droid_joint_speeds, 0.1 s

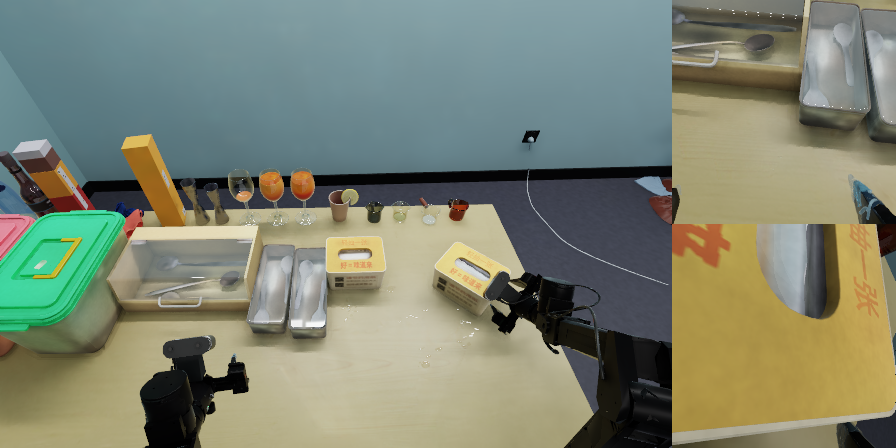R joints -17 99 49 12 -21 -63, 441 -376 55, 79 13 -60, 54 -62 57, 77. L joints 11 30 37 -38 6 3, 236 325 188, 85 5 -53, 7 -100 1, 87. Camera -65 76 859, 71 -1 -71, -4 -100 -2

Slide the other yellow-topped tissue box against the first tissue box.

[0.01, 0.34, 0.44, -0.22, -0.32, -0.28, 0.10, 0.00, 0.00, 0.00, 0.00, 0.00, 0.00, 0.00]
